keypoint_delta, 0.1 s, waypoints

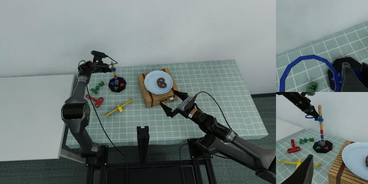R 140 717 370, -69 13 71, 72 8 69, 100. L -219 780 630, 24 73 64, 94 -1 -35, 17. Camera 981, -2 87 50, 100 2 0

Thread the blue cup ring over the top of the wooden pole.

R500500498500501504502499502 L500557502482501508514501495
